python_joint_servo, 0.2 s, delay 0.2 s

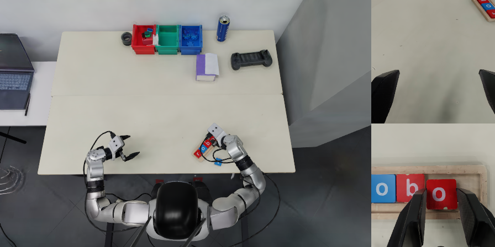R joints -46 -53 33 -3 33 64 34, 326 -144 29, 32 39 -86, 75 -66 -2, 31. L joints -4 56 16 0 -27 22 -73, 272 221 102, 44 -75 -50, -84 -54 7, 83. Camera 46 -23 1127, 31 1 -95, 2 -100 -1
right.servo_j([-0.810, -0.916, 0.584, -0.058, 0.573, 1.122, 0.596])
right.gripper.move(0.031)
left.servo_j([-0.078, 0.983, 0.274, 0.007, -0.474, 0.391, -1.281])
left.gripper.move(0.083)

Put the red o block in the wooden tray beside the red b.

right.servo_j([-0.800, -0.898, 0.591, -0.054, 0.566, 1.109, 0.574])
right.gripper.move(0.026)
